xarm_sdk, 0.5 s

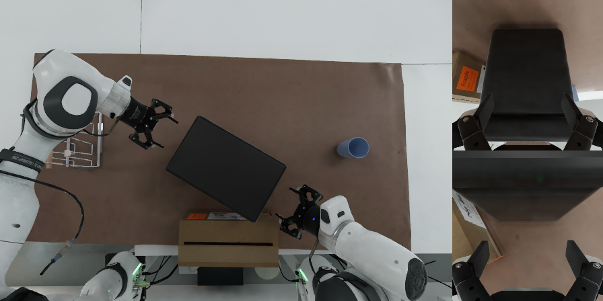R 336 -200 198, 25 44 -86, 87 -50 0, 88. L 544 170 201, -34 -61 -72, 87 -49 0, 88. Camera 434 -13 878, 9 0 -100, 2 -100 0
right.set_servo_cartesian([335.7, -199.6, 198.2, 179.8, -30.2, 60.4])
right.set_gripper_position(850)
left.set_servo_cartesian([543.8, 169.8, 200.9, 179.7, 44.0, 60.5])
left.set_gripper_position(846)

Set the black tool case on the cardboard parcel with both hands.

right.set_servo_cartesian([349.6, -175.2, 201.5, 179.9, -30.1, 60.4])
left.set_servo_cartesian([530.1, 146.3, 199.6, 180.3, 43.8, 60.9])
